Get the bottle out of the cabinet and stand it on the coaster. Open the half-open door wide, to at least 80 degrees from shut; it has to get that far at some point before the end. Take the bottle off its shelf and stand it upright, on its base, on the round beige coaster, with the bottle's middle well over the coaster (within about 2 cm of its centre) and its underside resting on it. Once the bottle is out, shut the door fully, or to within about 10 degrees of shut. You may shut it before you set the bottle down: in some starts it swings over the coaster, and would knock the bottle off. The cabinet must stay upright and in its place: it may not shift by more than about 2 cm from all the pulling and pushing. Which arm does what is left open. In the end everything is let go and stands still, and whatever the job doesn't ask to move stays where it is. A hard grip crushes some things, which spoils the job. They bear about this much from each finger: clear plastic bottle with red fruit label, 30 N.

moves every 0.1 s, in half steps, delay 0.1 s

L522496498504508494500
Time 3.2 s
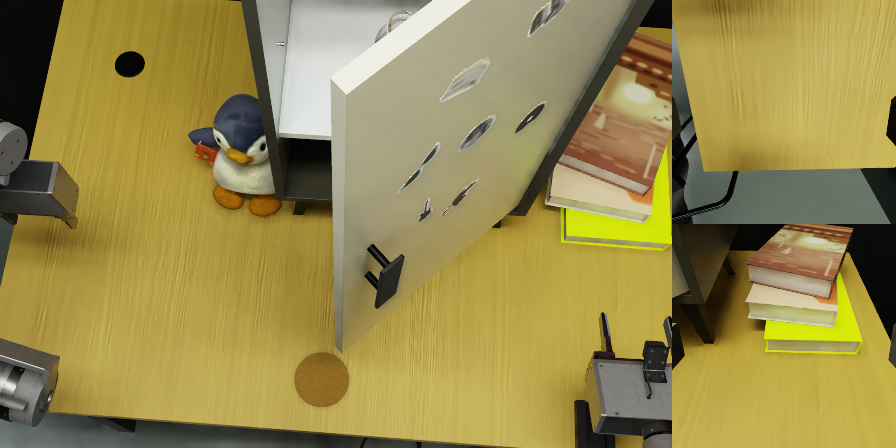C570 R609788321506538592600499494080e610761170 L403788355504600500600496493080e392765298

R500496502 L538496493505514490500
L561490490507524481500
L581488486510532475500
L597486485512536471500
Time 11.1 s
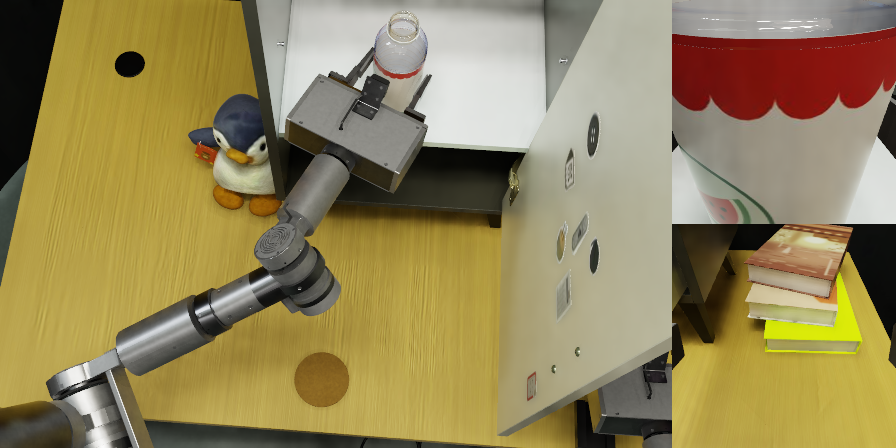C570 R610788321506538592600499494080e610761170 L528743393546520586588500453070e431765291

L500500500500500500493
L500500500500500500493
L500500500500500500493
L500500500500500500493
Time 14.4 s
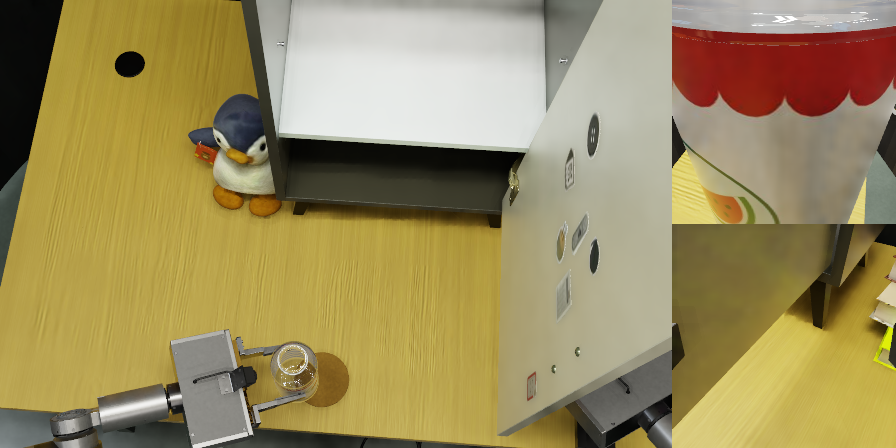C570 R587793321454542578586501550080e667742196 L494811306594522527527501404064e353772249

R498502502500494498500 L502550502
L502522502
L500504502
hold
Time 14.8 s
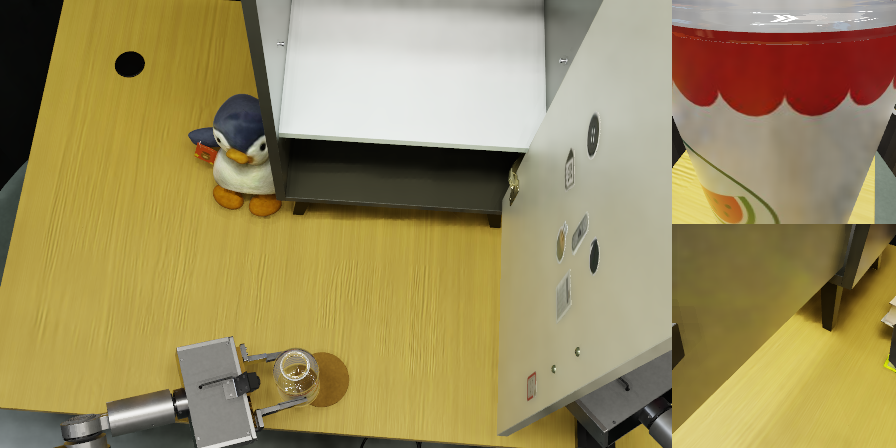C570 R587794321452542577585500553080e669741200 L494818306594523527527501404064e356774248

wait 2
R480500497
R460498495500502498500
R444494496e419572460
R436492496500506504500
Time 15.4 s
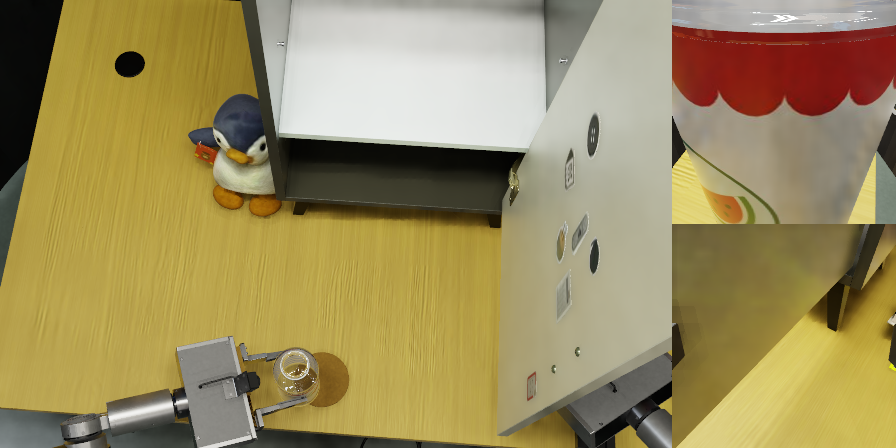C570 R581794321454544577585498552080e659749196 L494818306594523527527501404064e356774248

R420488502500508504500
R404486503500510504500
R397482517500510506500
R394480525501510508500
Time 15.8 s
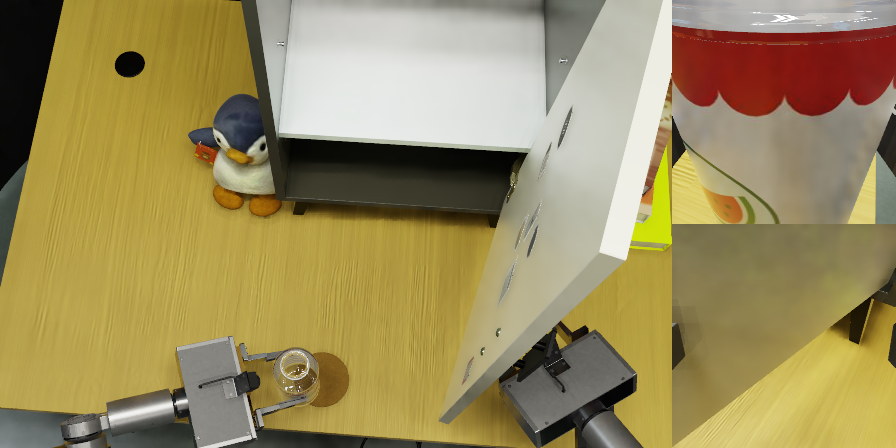C570 R563793321459544579588498547080e633766191 L494818306594523527527501404064e356774248

R398478539502508506500
R401480545500508504500
R404478555500508504500e344536537
R406478557500508506500
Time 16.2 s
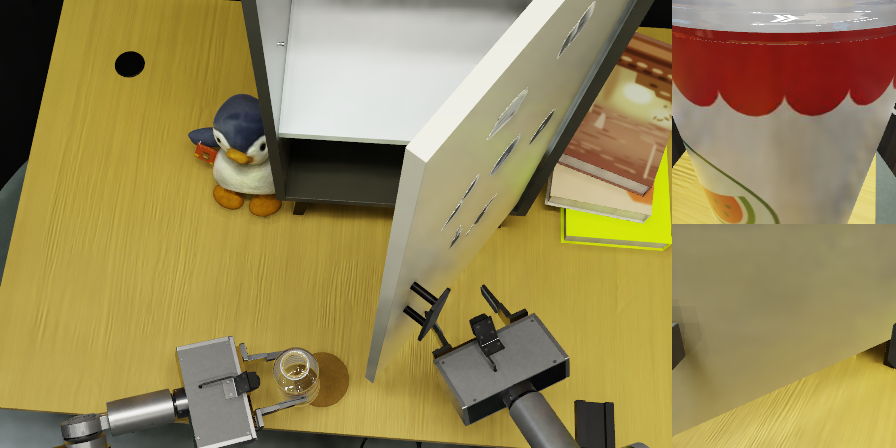C570 R544791331464544582591498541080e602777196 L494818306594523527527501404064e357774247

R412478562502508506500 Le505504490
R414480564502508504500 Le505504488
R426482563500508502500 L514506505
R432480565500506504500 L529508510
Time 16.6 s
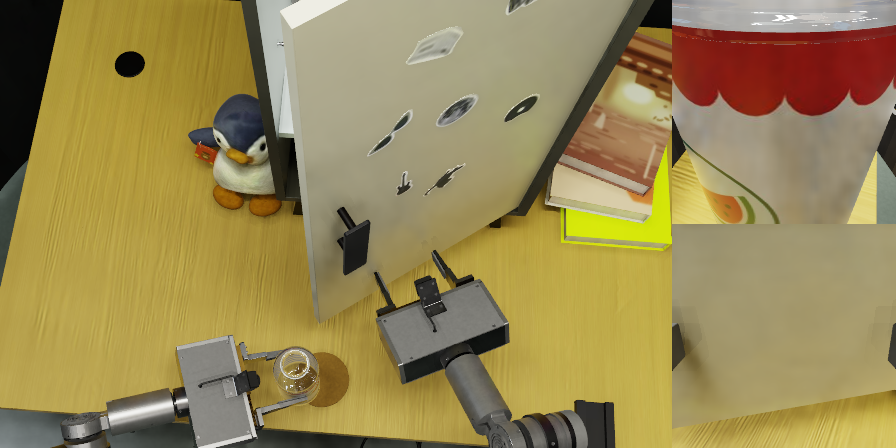C570 R528789344469544584594499535080e577778206 L495818306594522527527501404064e358775247

R446482564500506504500 L537506513
R456484559500506502500 L537506515
R464486553502504502500e478502560 L529510512
R469486548502504502500e496506560 L519516509
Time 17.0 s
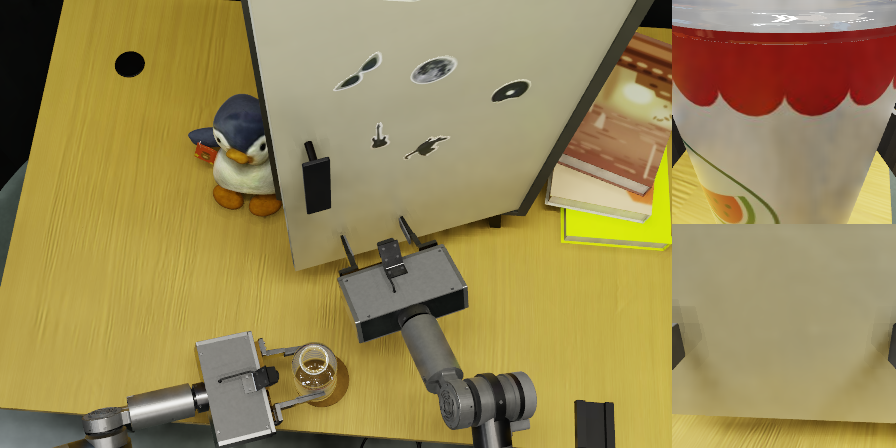C570 R519787356472543586595501531080e563777216 L502820309594523527527501404064e364777249

R479488544 L510520503
R481488537502502500500 L504522502
R484492527 L502520500
R485492521500502502500e517508537 L500518500
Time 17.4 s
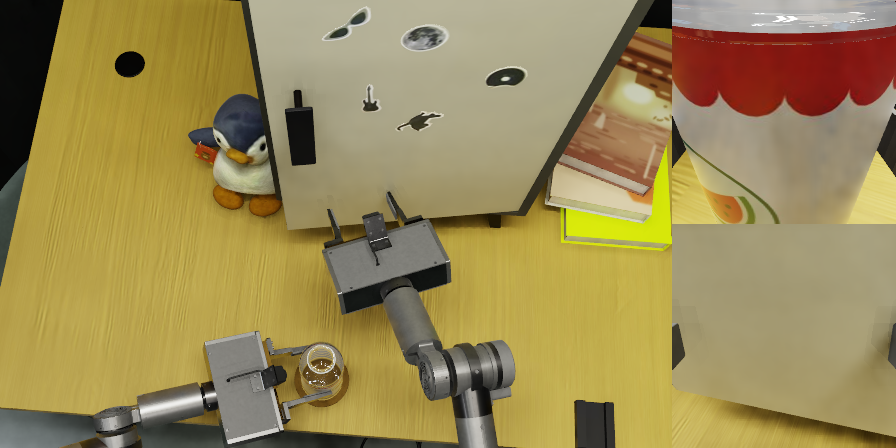C570 R514786363474543586596499530080e562778225 L503825310594522527527501404064e367778249

R493496511e524510528 L500510498
R500496506
hold
hold
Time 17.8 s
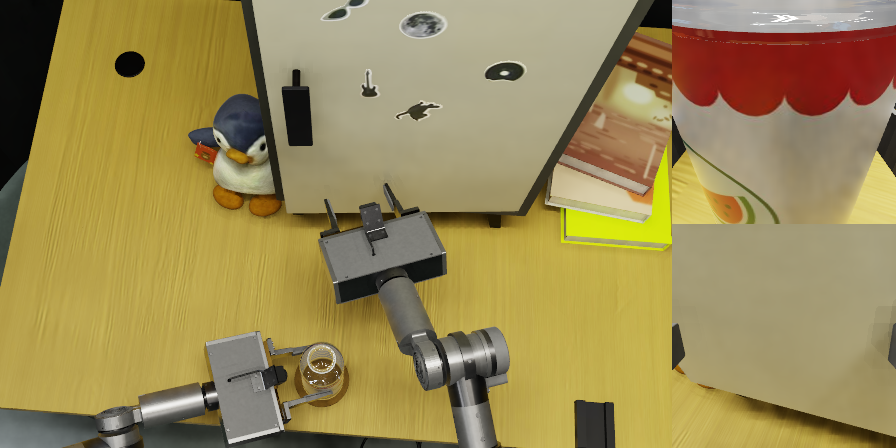C570 R514785365475543587596500528080e563778228 L503825310594522527527501404064e368779249

hold
hold
hold
hold
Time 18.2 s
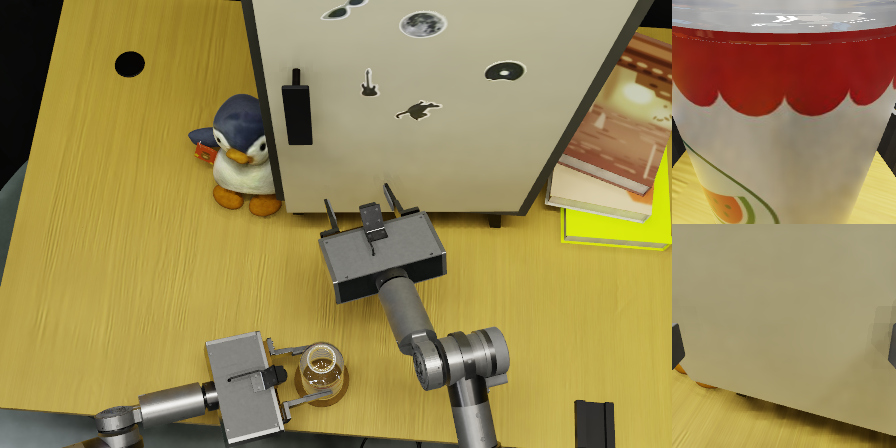C570 R514785365474543587596500528080e564778228 L503825310594522527527501404064e368779249

R501500492 L500500500498500500516
R503500484 L500500500498500500516
R506500474
R510500467e537512487
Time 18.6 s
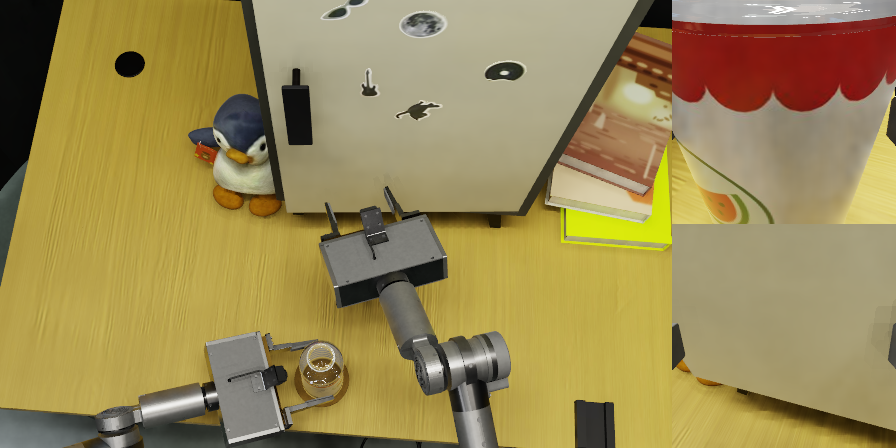C570 R515784362474542587596500528080e565779226 L503825310594522527528500404080e368778249

R511502463e545514485 L484498495
R515502461 L465494490
R511502463 L443492484
R510504467 L428488479e443476466
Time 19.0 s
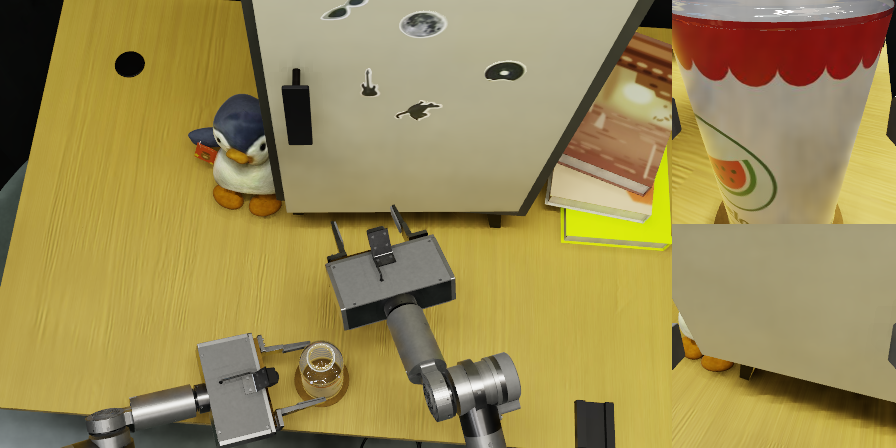C570 R517784354474542587596500528080e571780221 L497824308594522527528500404080e363776246

R508502477e523506488 L428482479e441472466
R505502486e524506498 L434476481
R504500494 L451480485
L465488488
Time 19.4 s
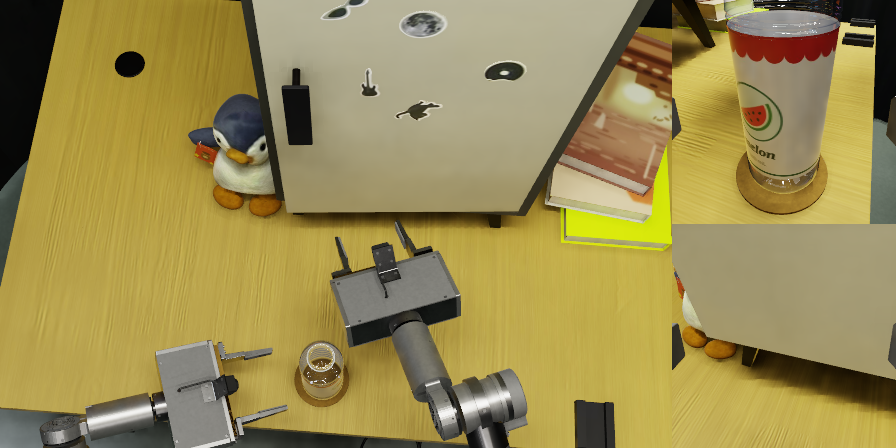C570 R518785351474543587596500528080e574781218 L484819305594522527528500404080e353772241

L481494493
L494500498
hold
hold
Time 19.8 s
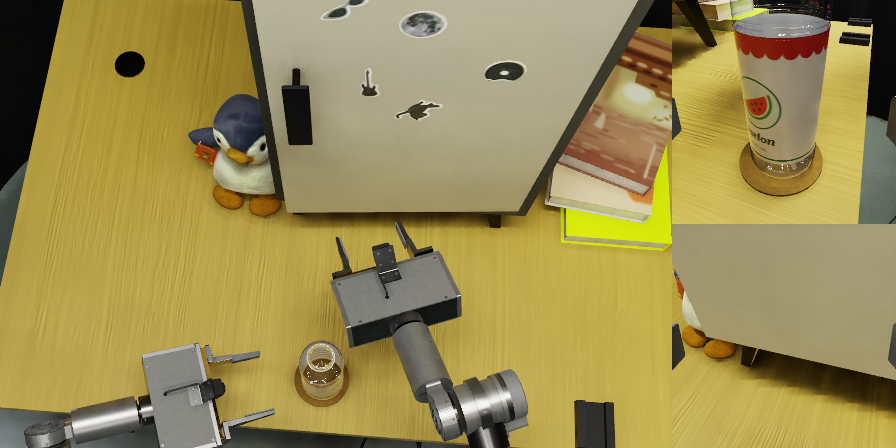C570 R518785351474543587596500528080e574781218 L482818304594522527528500404080e350770240

hold
hold
hold
hold
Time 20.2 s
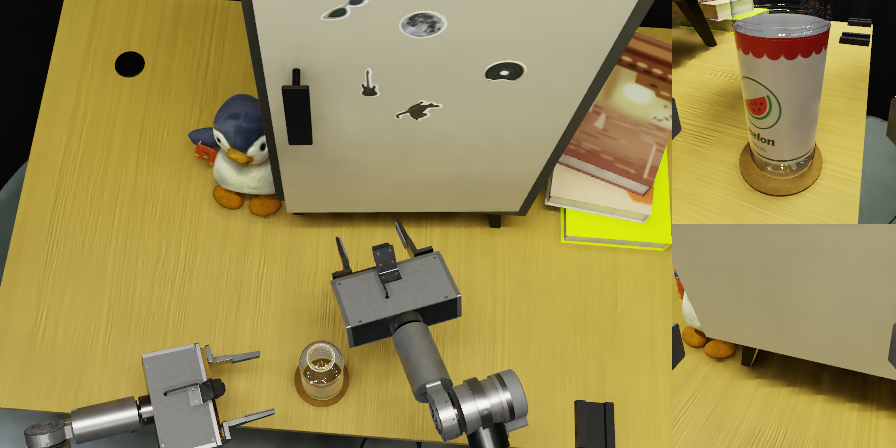C570 R518785351474543587596500528080e574781218 L482818304594522527528500404080e350770240

hold
hold
hold
hold
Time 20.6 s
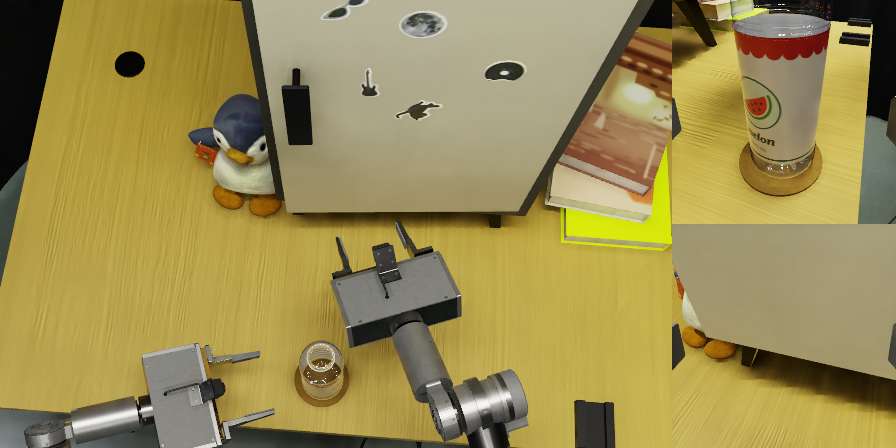C570 R518785351474543587596500528080e574781218 L482818304594522527528500404080e350770240

hold
hold
hold
hold
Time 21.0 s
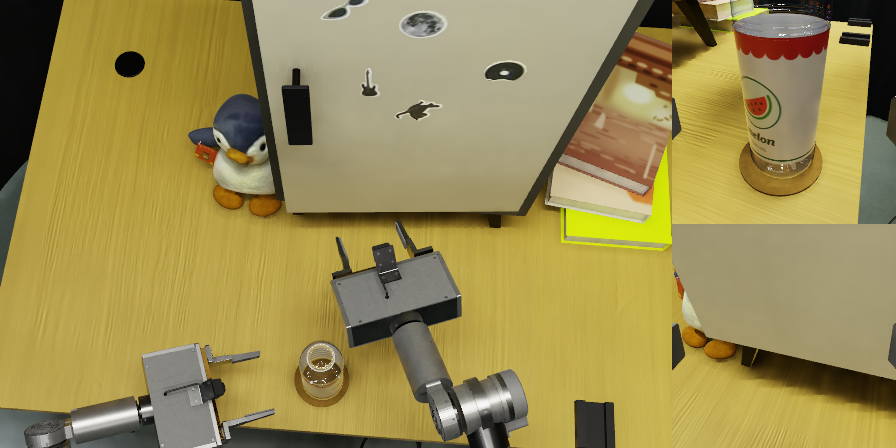C570 R518785351474543587596500528080e574781218 L482818304594522527528500404080e350770240

done
